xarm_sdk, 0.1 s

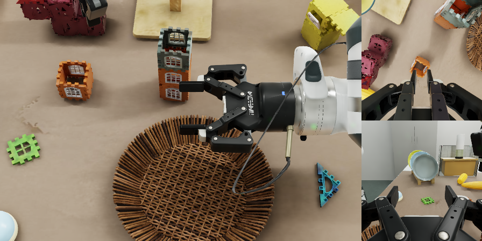R 413 16 186, -5 100 0, 100 5 0, 72. L 585 174 193, -2 1 -100, -89 -47 1, 21. Camera -7 2 867, 50 2 -86, 4 -100 0
right.set_servo_cartesian([413.4, 16.0, 186.2, 120.1, -89.8, 152.6])
right.set_gripper_position(699)
left.set_servo_cartesian([585.4, 174.2, 192.7, 179.4, 0.8, -62.3])
left.set_gripper_position(208)

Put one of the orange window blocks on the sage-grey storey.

right.set_servo_cartesian([413.4, 16.0, 186.3, 106.8, -89.9, 165.9])
right.set_gripper_position(703)
left.set_servo_cartesian([587.5, 211.7, 151.0, 179.9, 0.0, -87.6])
left.set_gripper_position(209)
